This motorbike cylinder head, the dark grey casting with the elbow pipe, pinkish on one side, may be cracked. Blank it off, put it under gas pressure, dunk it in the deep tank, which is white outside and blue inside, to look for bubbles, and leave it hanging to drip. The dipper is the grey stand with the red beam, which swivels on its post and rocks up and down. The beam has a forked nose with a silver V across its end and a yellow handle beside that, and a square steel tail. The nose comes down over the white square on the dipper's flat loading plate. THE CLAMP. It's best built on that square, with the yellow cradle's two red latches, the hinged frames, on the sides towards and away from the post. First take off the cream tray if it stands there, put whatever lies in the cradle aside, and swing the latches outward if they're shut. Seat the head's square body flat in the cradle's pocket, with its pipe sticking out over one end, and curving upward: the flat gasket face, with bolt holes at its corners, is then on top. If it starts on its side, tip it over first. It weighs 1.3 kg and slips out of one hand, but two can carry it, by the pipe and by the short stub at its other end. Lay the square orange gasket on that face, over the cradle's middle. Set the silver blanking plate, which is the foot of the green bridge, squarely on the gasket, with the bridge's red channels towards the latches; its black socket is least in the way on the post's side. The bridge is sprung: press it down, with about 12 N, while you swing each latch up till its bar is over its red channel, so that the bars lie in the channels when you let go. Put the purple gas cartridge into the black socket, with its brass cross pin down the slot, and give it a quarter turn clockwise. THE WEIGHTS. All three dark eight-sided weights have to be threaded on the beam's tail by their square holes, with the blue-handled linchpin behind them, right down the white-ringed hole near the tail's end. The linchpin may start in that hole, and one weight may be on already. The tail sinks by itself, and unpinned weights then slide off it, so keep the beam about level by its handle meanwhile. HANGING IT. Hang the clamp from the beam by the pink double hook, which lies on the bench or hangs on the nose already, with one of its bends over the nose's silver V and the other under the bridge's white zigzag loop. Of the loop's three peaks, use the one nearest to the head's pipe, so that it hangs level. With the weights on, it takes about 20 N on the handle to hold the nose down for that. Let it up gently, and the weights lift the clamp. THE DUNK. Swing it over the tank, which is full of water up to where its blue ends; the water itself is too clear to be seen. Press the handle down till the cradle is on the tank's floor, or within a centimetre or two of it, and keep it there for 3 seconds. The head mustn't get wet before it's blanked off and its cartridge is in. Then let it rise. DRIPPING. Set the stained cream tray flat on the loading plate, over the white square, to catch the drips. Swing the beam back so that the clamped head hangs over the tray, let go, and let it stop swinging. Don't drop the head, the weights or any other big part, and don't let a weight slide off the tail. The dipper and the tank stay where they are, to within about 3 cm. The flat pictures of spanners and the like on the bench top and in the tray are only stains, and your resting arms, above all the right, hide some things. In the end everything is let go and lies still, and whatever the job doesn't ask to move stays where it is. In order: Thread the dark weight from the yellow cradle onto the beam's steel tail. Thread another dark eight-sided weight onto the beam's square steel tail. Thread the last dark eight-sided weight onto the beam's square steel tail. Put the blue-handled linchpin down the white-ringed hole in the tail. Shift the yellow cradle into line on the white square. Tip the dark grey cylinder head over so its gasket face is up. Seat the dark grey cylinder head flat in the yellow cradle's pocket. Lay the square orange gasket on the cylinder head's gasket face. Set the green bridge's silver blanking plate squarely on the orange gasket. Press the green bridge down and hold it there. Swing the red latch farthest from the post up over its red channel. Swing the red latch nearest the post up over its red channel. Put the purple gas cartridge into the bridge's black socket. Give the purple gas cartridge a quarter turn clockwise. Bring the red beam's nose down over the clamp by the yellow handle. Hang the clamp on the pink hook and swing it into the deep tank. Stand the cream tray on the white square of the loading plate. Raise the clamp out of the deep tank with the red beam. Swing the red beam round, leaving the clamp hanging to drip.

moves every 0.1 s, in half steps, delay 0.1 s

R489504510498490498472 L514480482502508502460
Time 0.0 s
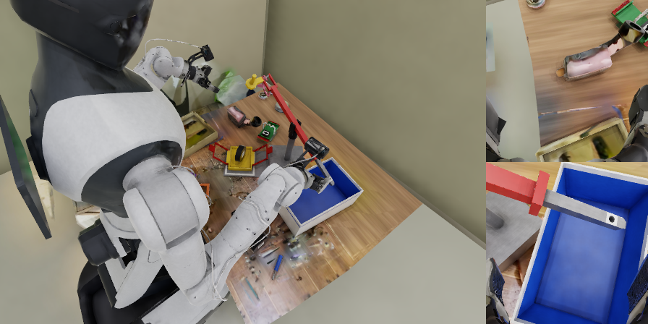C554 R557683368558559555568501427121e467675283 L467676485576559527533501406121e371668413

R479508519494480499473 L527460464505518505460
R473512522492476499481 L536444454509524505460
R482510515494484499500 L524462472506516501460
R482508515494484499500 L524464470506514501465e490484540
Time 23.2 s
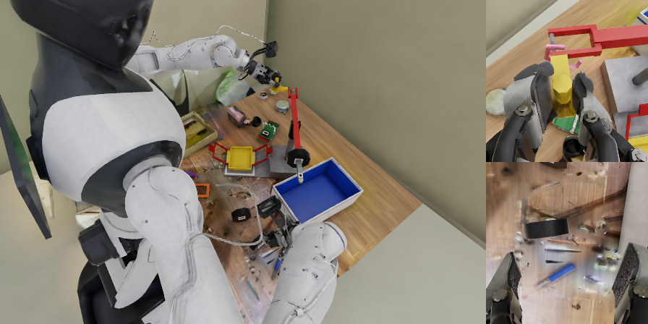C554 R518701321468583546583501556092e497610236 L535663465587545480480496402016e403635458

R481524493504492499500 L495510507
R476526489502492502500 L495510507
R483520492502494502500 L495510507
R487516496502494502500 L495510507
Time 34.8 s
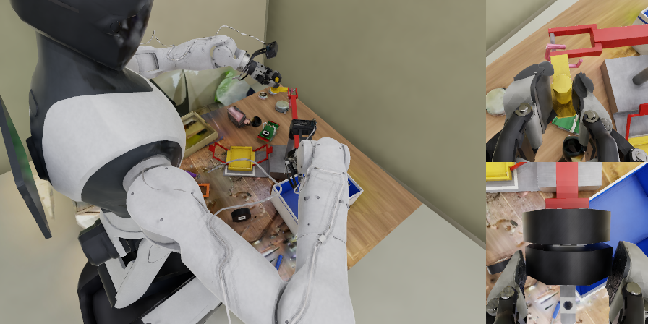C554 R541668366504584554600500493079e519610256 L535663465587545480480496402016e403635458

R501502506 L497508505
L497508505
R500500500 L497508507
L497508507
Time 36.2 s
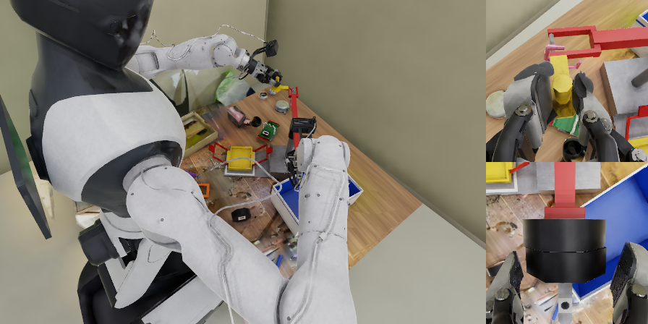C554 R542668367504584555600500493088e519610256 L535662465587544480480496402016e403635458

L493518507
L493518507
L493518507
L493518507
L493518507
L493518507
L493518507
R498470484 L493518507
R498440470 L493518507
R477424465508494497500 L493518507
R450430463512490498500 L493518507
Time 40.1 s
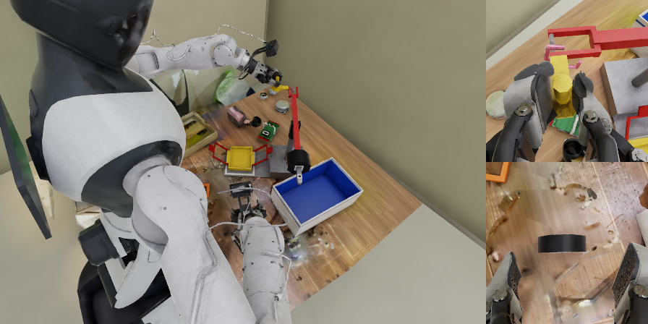C554 R496705345485568571598500521092e501609239 L535662465587544480480496402016e403635458

R494514499 L493518507
R494514499 L493518507
R494512499 L493518507
R494512499502498502500 L493518507
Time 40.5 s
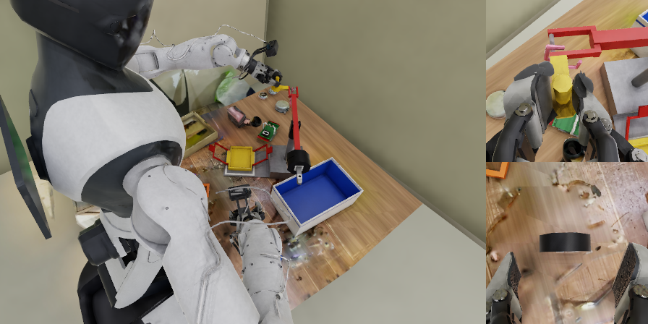C554 R495707344484568572598500522092e503610240 L535662465587544480480496402016e403635458

R496508499 L493518507
R498504498 L493518507
L493518507
L493518507
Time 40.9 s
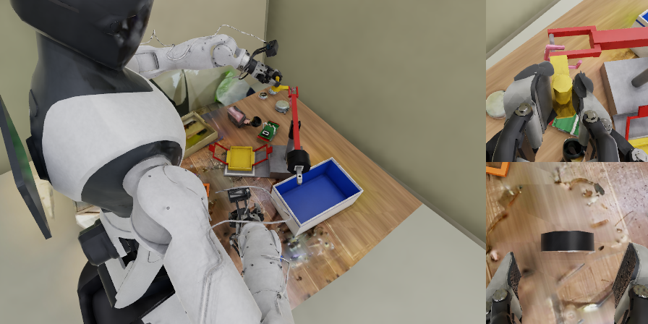C554 R495708344483567572597500523092e504611241 L535662465587544480480496402016e403635458

L493518507
L493518507
L493518507
L493518507
L493518507
R497526508 L493518507
R496548513 L493518507
R493542509 L493518507
R493536507 L493518507
R497534508 L493518507
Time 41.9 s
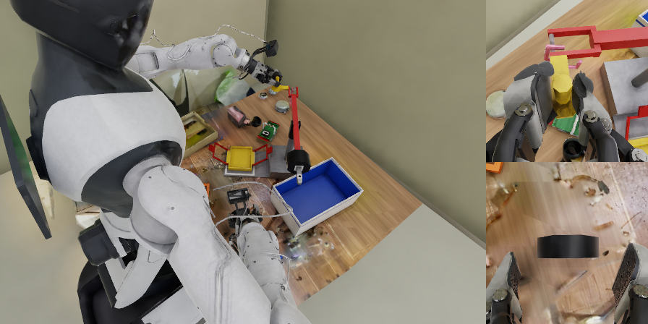C554 R494716346483567572597500523092e509615246 L535662465587544480480496402016e403635458

R495534507 L493518507
R497526505 L493518507
R497520505 L493518507
R499516504 L493518507
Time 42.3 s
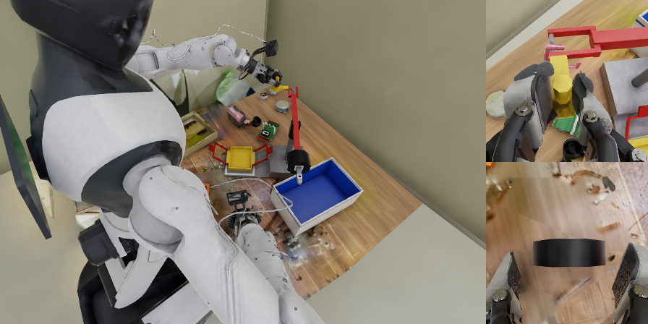C554 R493722348483567572597500523092e512619249 L535662465587544480480496402016e403635458

R501516504 L493518507
R501516504 L493518507
R501514504 L493518507
R499514504 L493518507
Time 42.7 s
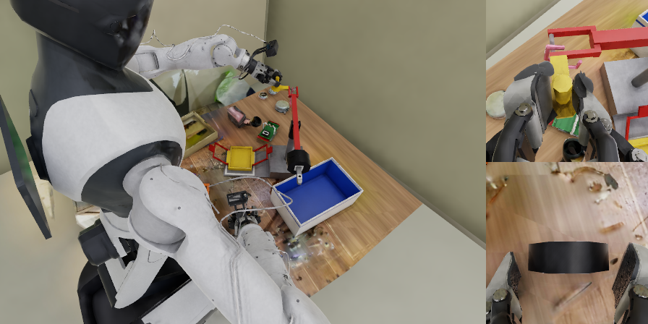C554 R493724349483567572597500523092e514620251 L535662465587544480480496402016e403635458

R500510502 L493518507
R500504500500500498460 L493518507
R500500500500500498460 L493518507
R500500500500500500460 L493518507
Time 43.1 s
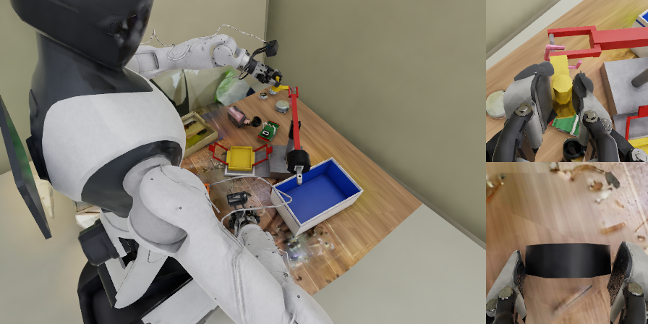C554 R493726349483567572597499523080e514621252 L535662465587544480480496402016e403635458

R500500500498500500460 L493518507
R500500500498500500460 L493518507
R500500500500500500460 L493518507
L493518507
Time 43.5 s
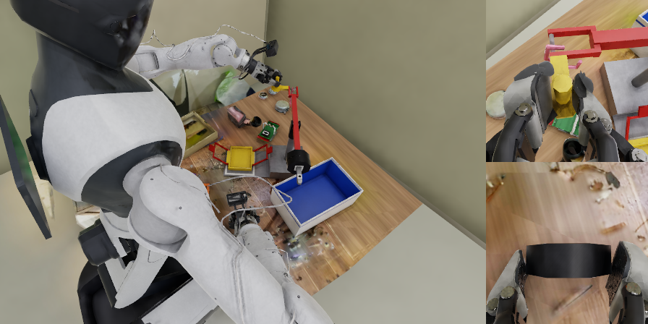C554 R493726349484568572597499523079e514621252 L535662465587544480480496402016e403635458

L493518507
L493518507
L493518507
L493518507
L493518507
L493518507
L493518507
R506470497 L493518507
R509440495 L493518507
R541416490502506500490 L493518507
R566408482504510497490 L493518507
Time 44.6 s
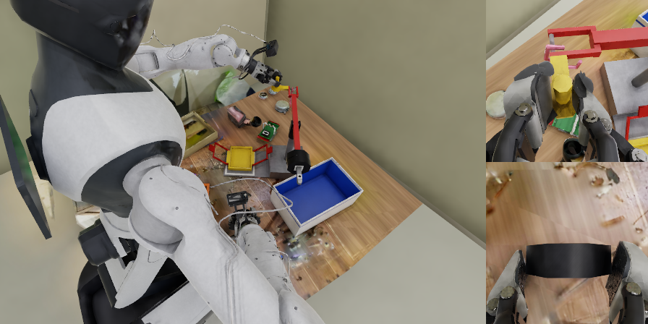C554 R494718345482569570597502523079e509616246 L535662465587544480480496402016e403635458

R587414471503512495490 L493518507
R585416470503512495490 L493518507
R589418469503512495490 L493518507
R586418467503512495490 L493518507
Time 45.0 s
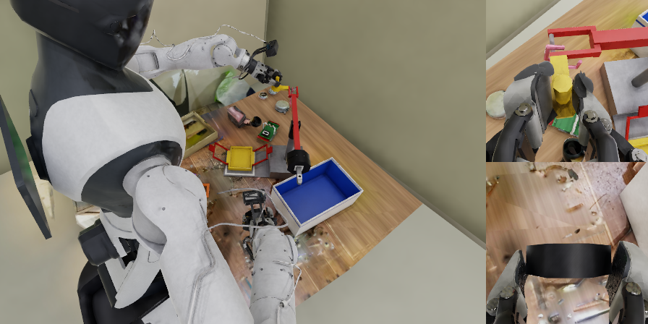C554 R510703337488569571599502515079e497607236 L535662465587544480480496402016e403635458

R587416471501512496490 L493518507
R589414475501514496490 L493518507
R586404496501516496490e474478490 L493518507
R580400511501518494490e487482496 L493518507
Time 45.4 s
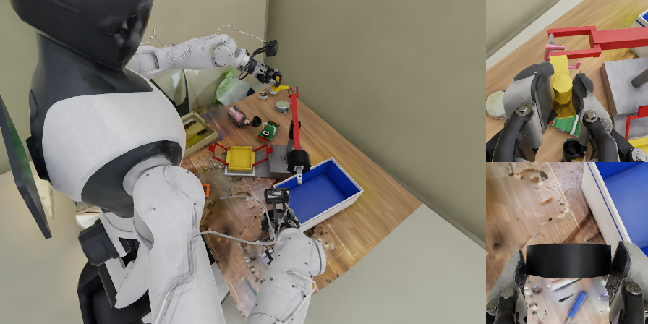C554 R526688332495570571600502505079e489603232 L535662465587544480480496402016e403635458

R567398529501516496490 L493518507
R556400540502516498490 L493518507
R540426543503510495490 L493518507
R522458537503504493490 L493518507
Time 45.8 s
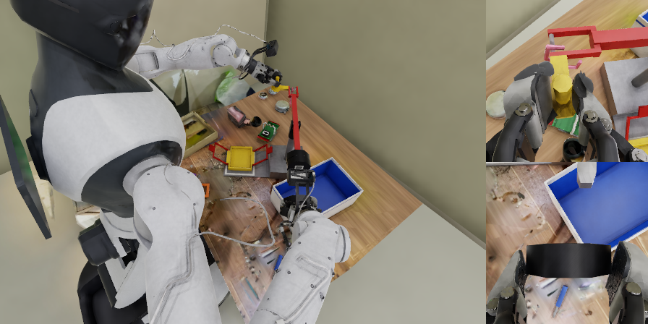C554 R536673336503571571600502494079e489601232 L535662465587544480480496402016e403635458

R508480527 L493518507
R505480523 L493518507
R507480521 L493518507
R507482519502502498490 L493518507
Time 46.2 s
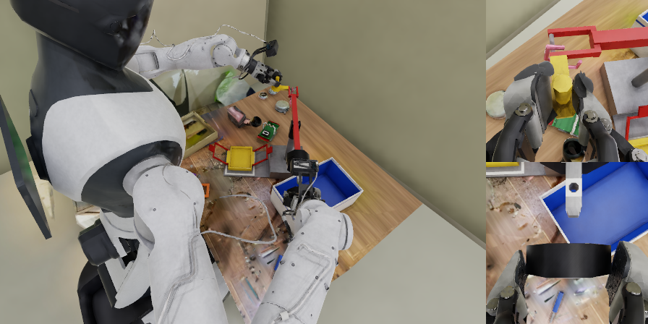C554 R538670341504571570600500493079e491603233 L535662465587544480480496402016e403635458

R509482519 L493518507
R507482519 L493518507
R507482517 L493518507
R508486511 L493518507
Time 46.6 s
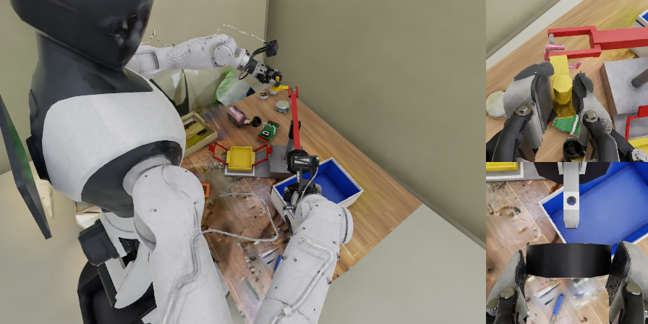C554 R538669343505571570600500492079e493603234 L535662465587544480480496402016e403635458

R507488505 L493518507
R505488505 L493518507
R505488505 L493518507
R505488505 L493518507
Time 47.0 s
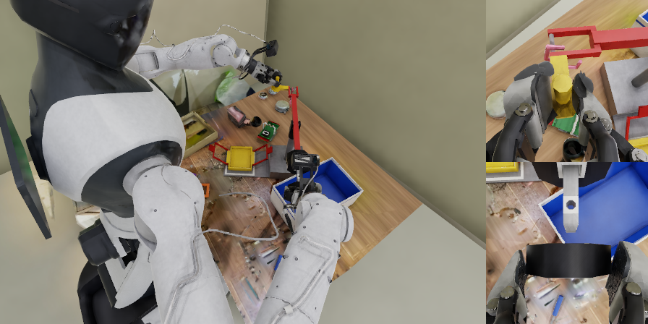C554 R539668343505571570600500492079e493604234 L535662465587544480480496402016e403635458

R503492504 L493518507
R500496502 L493518507
L493518507
L493518507
L493518507
L493518507
L493518507
R501502506502500500490 L493518507
R502504512504500499490 L493518507
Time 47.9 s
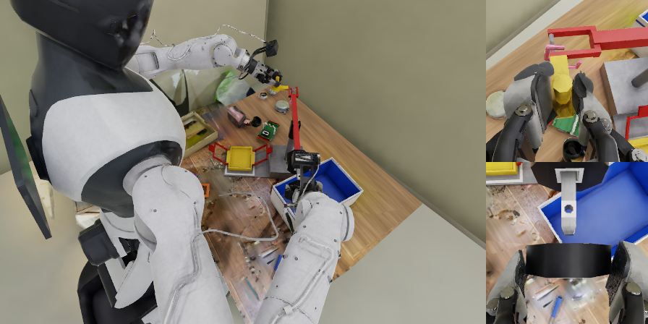C554 R539667344506570572600499492079e494604234 L535662465587544480480496402016e403635458

R499506510504500501490 L493518507
R499508508 L493518507
R501508510 L493518507
R499506510 L493518507
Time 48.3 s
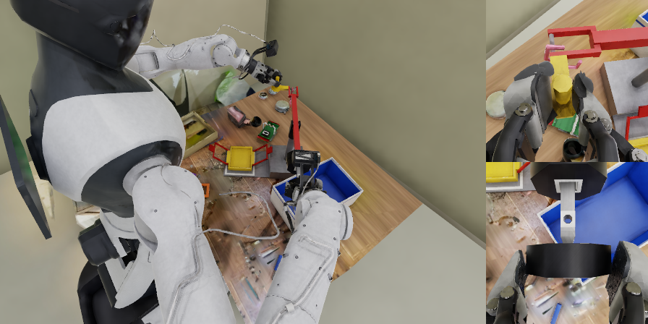C554 R539667347506568573600499492079e495604235 L535662465587544480480496402016e403635458

R499506510 L493518507
R500504514 L493518507
R500504512 L493518507
R500502512 L493518507
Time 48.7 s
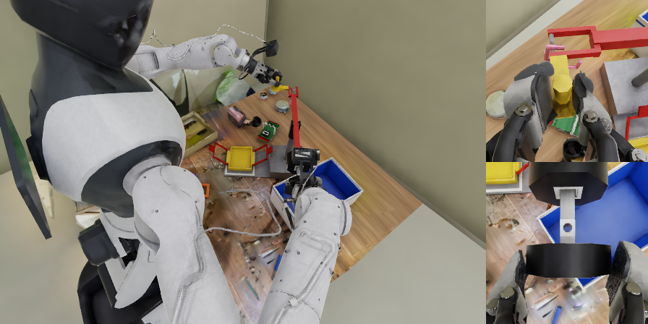C554 R540668349506568573600500492079e497605236 L535662465587544480480496402016e403635458

R500500514 L493518507
R500500512 L493518507
R502500512 L493518507
R502500514 L493518507
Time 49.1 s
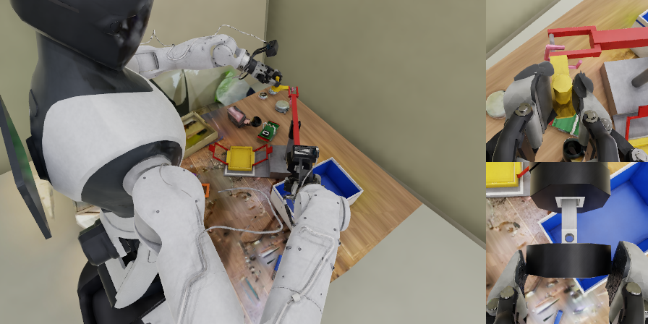C554 R539668351506568573600500492079e499606237 L535662465587544480480496402016e403635458

R502500514 L493518507
R502500512 L493518507
R502500514 L493518507
R502500512 L493518507
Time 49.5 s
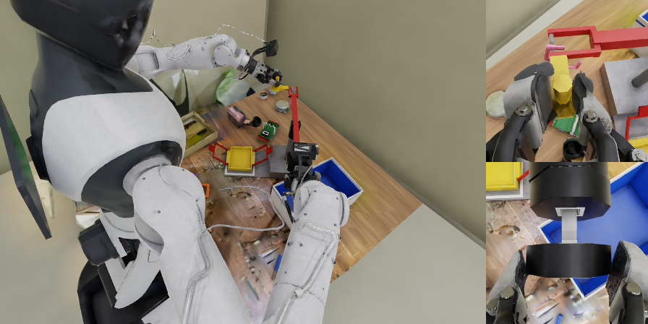C554 R540668354506568573600500492079e501607239 L535662465587544480480496402016e403635458

R502500512 L493518507
R502500514 L493518507
R502500512 L493518507
R502500512 L493518507
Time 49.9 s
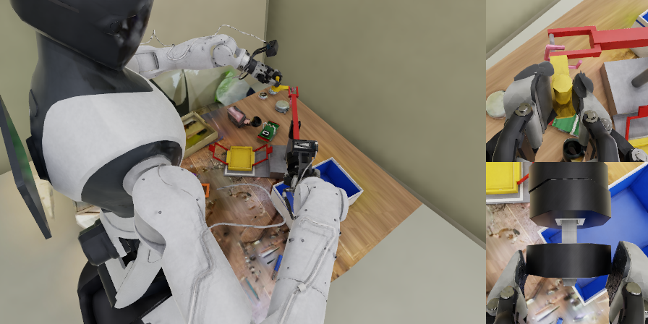C554 R540668356506568573600500492079e503607240 L535662465587544480480496402016e403635458

R502500514 L493518507
R502500514 L493518507
R502500512 L493518507
R502500514 L493518507
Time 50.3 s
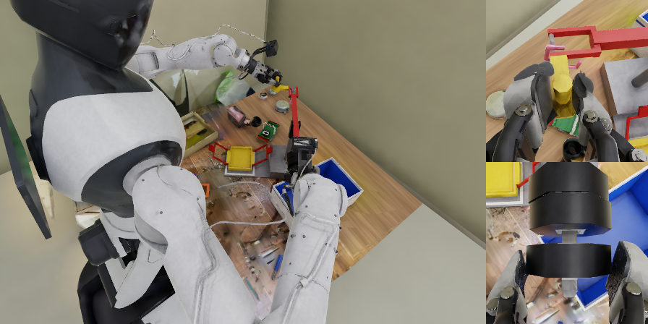C554 R540668358506568573600500492079e505608241 L535662465587544480480496402016e403635458

R502500512 L493518507
R502500512 L493518507
R502500514 L493518507
R502500512 L493518507
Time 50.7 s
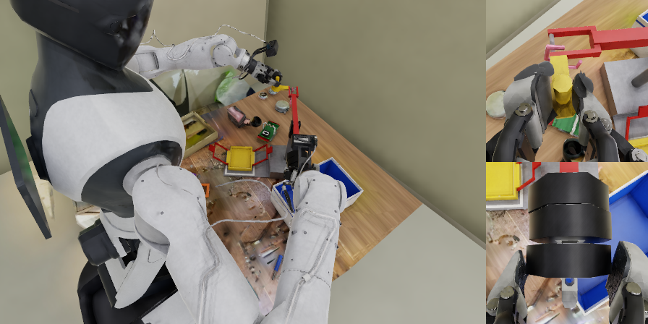C554 R540668361506568573600500492079e507609243 L535662465587544480480496402016e403635458

R503500506 L493518507
L493518507
L493518507
L493518507
L493518507
L493518507
L493518507
L493518507
R500500502502500498514 L493518507
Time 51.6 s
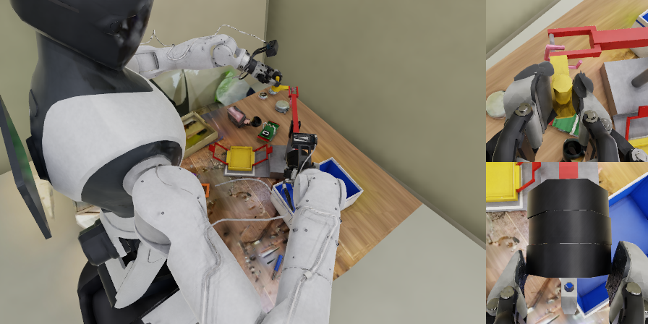C554 R540668362506568573600500492079e507609244 L535662465587544480480496402016e403635458

R500500502502500498511 L493518507
R500500502500500500509 L493518507
R497510494 L491524507
R499508496 L491526507
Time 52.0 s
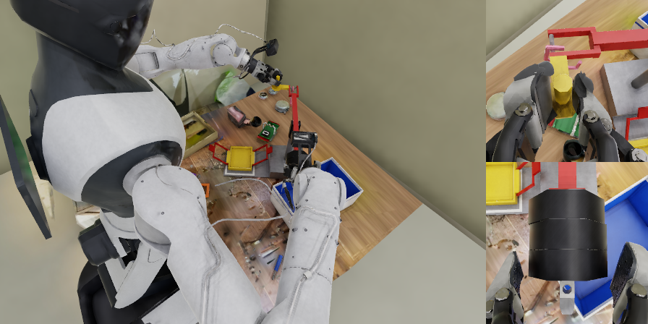C554 R541667363506567574600499492088e507609244 L536661465588544480479496402016e403635458

R499506496 L491526507
R500504498 L491526507499498506500
R500504498 L491526507499498506500
L491528507501498506500
L489528508501498506500
L489528508499498506500
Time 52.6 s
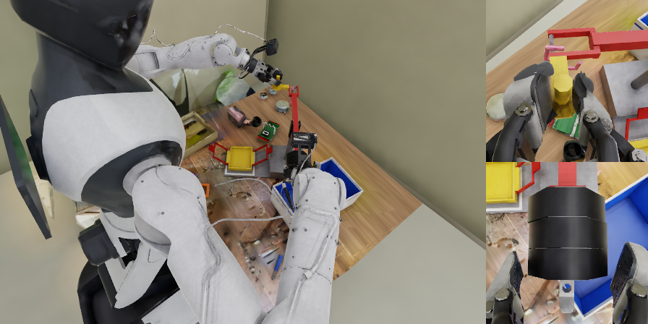C554 R541668362506568573600499492088e508609244 L536660465588543480479496402016e403635458

L489530508499498508500
L489530508499498508500
L489532508501498508500
L489532508501498508500
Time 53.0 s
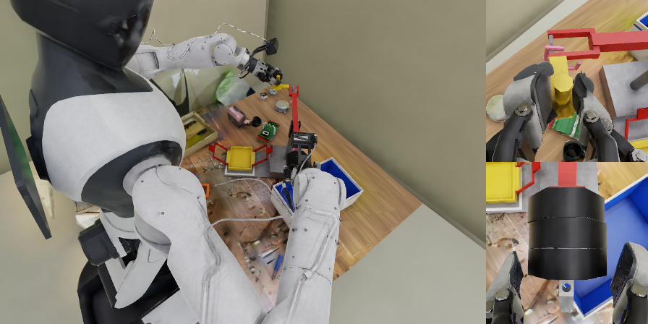C554 R541668362506568573600499492088e506609242 L536660465588543479479496402017e403635458

L489532508501498508500
R499474480 L489532508501498508500
R496448460 L489532508501498508500
R494464444496504499500 L489532508501498508500
R489502437492508501500 L489532508501498508500
R487516451492506503500 L489532508501498508500
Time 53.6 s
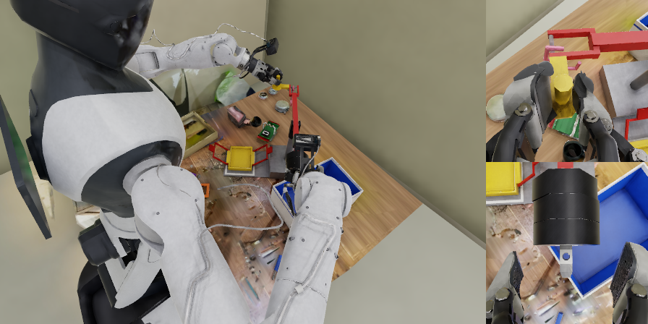C554 R540663353508570571599500490088e501606239 L536660465588543479479496402017e403635458

R486532460490506503460 L489532508501498508500
R486548460488506504460 L489532508501498508500
R483558454486508504460 L489532508501498508500
R483556454488508504473 L489532508501498508500
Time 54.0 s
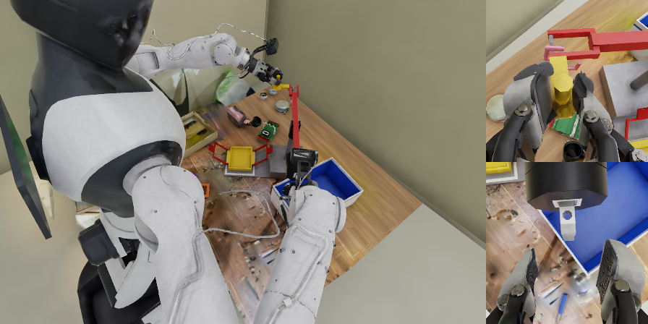C554 R538671344510575565599500485053e495604235 L536660465588543479479496402017e403635458

R481556454488508504485 L489532508501498508500
R483556454486508504494 L489532508501498508500
R482554456487508506500 L489532508501498508500
R482554456489508506500 L489532508501498508500
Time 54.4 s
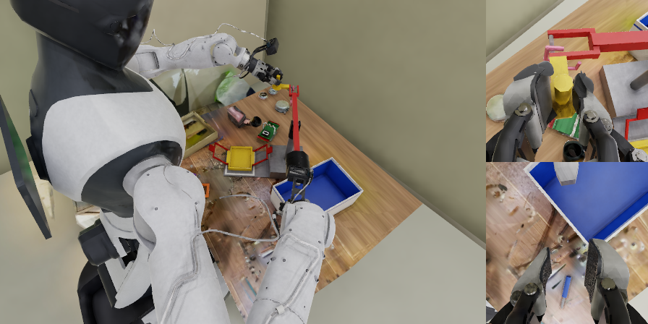C554 R535683333512582556597501478033e491602233 L536660465588543479479496402017e403635458

R484556456488508504500 L489532508501498508500
R483556454488508504500 L489532508501498508500
R481556454488508504500e502484502 L489532508501498508500
R483556454486510504500e507486505 L489532508501498508500
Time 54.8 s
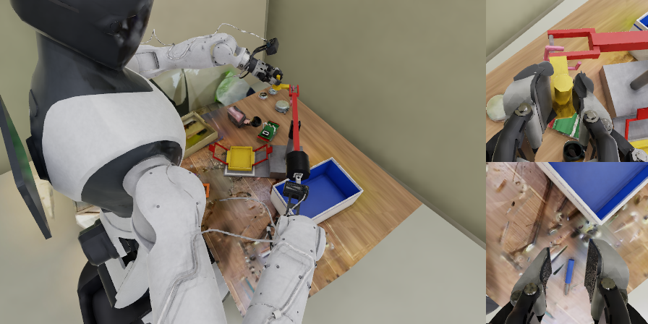C554 R533695324514586548596501472032e491601233 L536660465588543479479496402017e403635458

R485558452487508506500 L489532508501498508500
R485556454487508506500 L489532508501498508500
R486552458488508504500 L489532508501498508500
R488534475492504503500 L489532508501498508500
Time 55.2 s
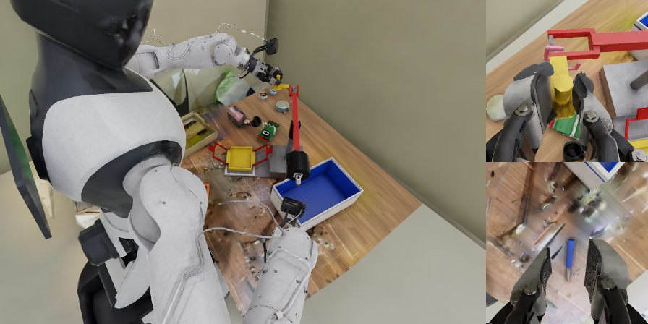C554 R531704315514591540594500466032e492599234 L536660465588543479479496402017e403635458

R491528479494504503500 L489532508501498508500
R495526480494504501500 L489532508501498508500
R493526479494504503500 L489532508501498508500
R494520485 L489532508501498508500
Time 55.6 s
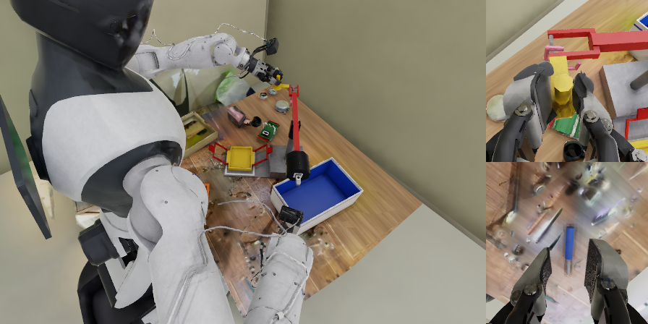C554 R529711310514593535593500463032e493600234 L536660465588543479479496402017e403635458

R496516488498502500500 L489532508501498508500
R497514490496502501500 L489532508501498508500
R495512493 L489532508501498508500
R497512492498502500500 L489532508501498508500
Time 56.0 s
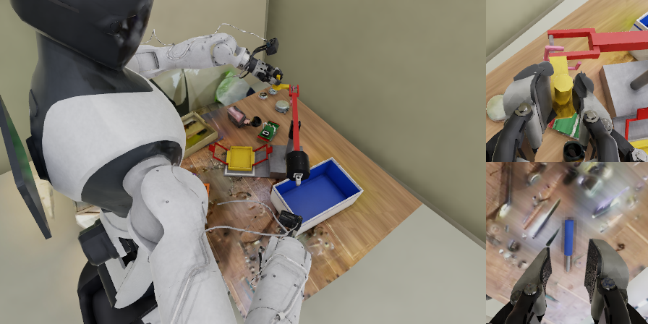C554 R528714307514594532592500462032e494600235 L536660465588543479479496402017e403635458

R497512492 L489532508501498508500
R497510494498502500500 L489532508501498508500
R497506496 L489532508501498508500
L489532508501498508500
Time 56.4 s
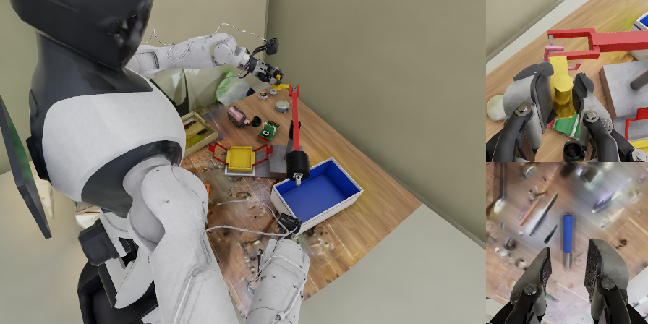C554 R528716306514594531592499461032e494600235 L536660465588543479479496402017e403635458

L489532508501498508500
L489532508501498508500
L489532508501498508500
L489532508501498508500
L489532508501498508500
L489532508501498508500
R500528502 L489532508501498508500
R501552504500502502500 L489532508501498508500
R498542502 L489532508501498508500
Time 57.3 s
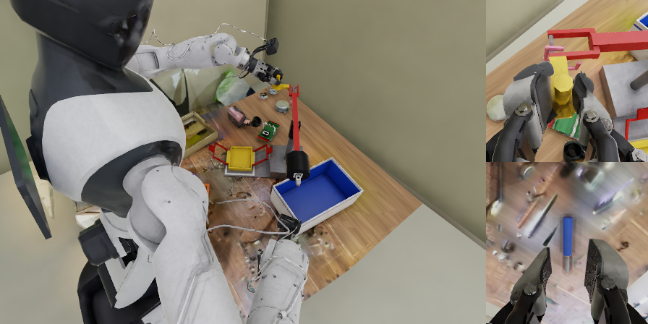C554 R528721306514594531592500460032e496603236 L536660465588543479479496402017e403635458

R498534502 L489532508501498508500
R502534502500502500500 L489532508501498508500
R500534502 L489532508499498508500
R500526502 L489532508499498508500
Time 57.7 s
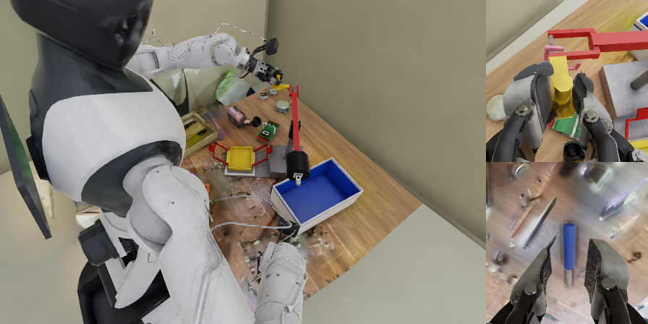C554 R528727307514594530591500459032e501606238 L536660465588543479479496402017e403635458

R500520502 L489532508501498508500
R500518502 L489532508501498508500
R502516502 L489532508501498508500
R500514502 L489532508501498508500
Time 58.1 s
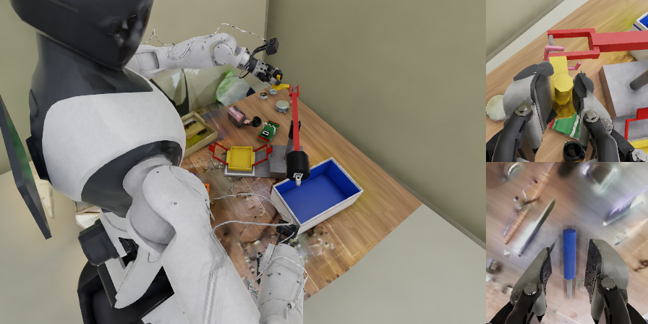C554 R528731307514594530591500459032e503609240 L536660465588543479479496402017e403635458

R502514502 L489532508501498508500
R500514502 L489532508501498508500
R502510502 L489532508501498508500
R500504502500502500467 L489532508501498508500
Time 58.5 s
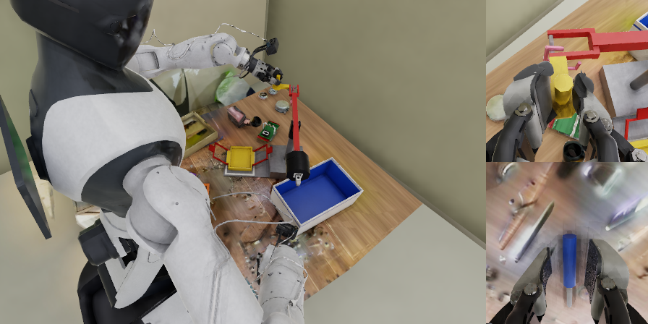C554 R528733307514594530591500459032e504610241 L536660465588543479479496402017e403635458

R502500502500502500467 L489534508501498508500
R500500502500500500479 L489534508501498508500
R500500502500498500488 L489532508501498508500
R500498502500500500488 L489532508501498508500
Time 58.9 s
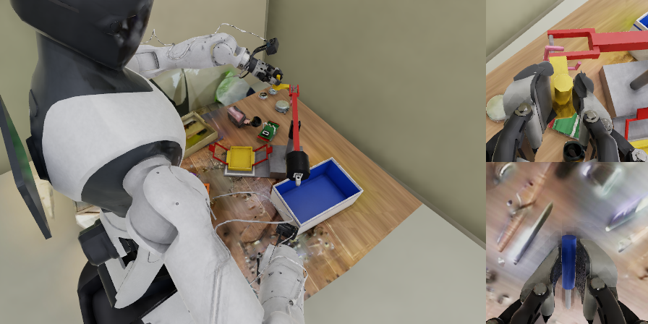C554 R528734307514594530591500458012e504611241 L536660465588543479479496402017e403635458

R500498500500500500488 L489532508501498508500
L489534508501498508500
L489534508501498508500
L489532508501498508500
L489532508501498508500
L489534508501498508500
L489534508501498508500
L489532508501498508500
L489532508501498508500
R503470504504500499490 L489534508501498508500
R503440508506500497490 L489534508501498508500
R509420521519500491490 L489534508501498508500
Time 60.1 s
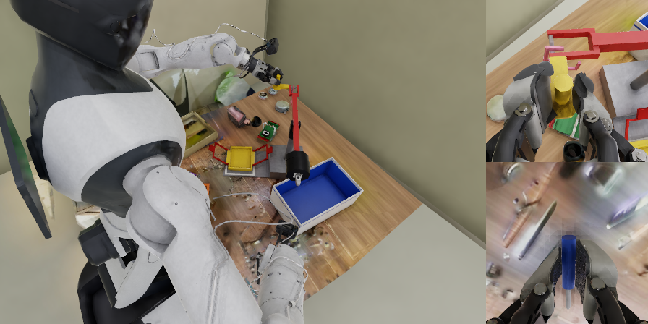C554 R528730308514594531591501459012e503609240 L536660465588543479479496402017e403635458

R509416533531498488490 L489534508501498508500
R511420535534500485490 L489534508499498508500
R513426535534500485490 L489534508499498508500
R511430535534500485490 L489534508501498508500
